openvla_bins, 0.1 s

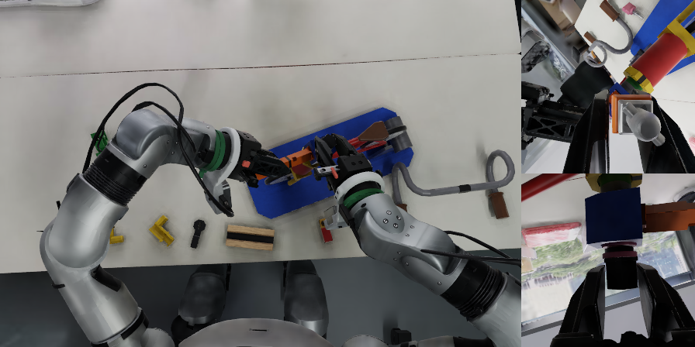R 97 -47 634, -30 -69 66, -95 17 -25, 20. L 29 -11 649, 79 18 59, -45 -48 75, 13. Camera 862, -1 -15 -99

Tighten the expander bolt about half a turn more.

128 128 128 125 131 139 0 128 128 128 128 128 128 0
